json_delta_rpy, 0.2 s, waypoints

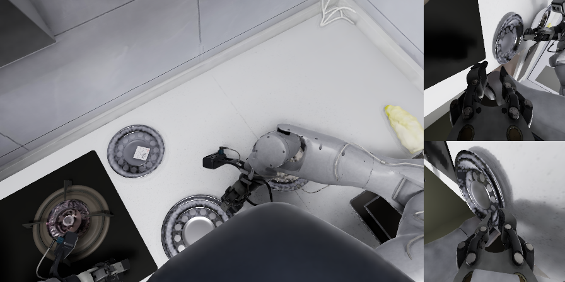R 299 -119 39, -11 64 -76, 14 -74 -65, 12. L 297 174 112, 0 -71 -71, 0 -71 71, 24. Camera 172 3 938, 32 -20 -93, -52 -85 0

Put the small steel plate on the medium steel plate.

{"right": {"position": {"x": -0.3, "y": 0.1, "z": 0.3}, "rotation": {"roll": -0.1, "pitch": 0.1, "yaw": 0.1}}, "left": {"position": {"x": 0.0, "y": 0.2, "z": -0.3}}}
